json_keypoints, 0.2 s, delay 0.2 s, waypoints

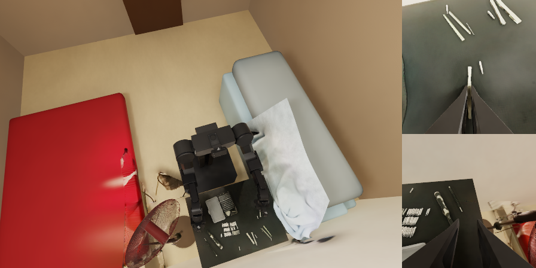R 492 -245 91, 81 -11 -58, -16 -99 -3, 33. L 500 235 21, 55 -13 -83, -28 -96 -3, 6. Camera 384 -202 1591, -37 11 -92, 30 96 0
{"right": {"points": [395.3, -231.6, 160.3, 496.3, -218.9, 91.4, 487.6, -271.6, 89.7]}, "left": {"points": [434.5, 250.5, 120.0, 496.4, 222.3, 20.2, 503.6, 247.7, 21.1]}}

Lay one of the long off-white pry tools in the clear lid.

{"right": {"points": [395.3, -232.0, 160.7, 496.5, -218.9, 92.1, 488.0, -271.6, 90.3]}, "left": {"points": [431.9, 251.5, 163.0, 494.6, 225.4, 63.4, 500.7, 247.3, 64.0]}}
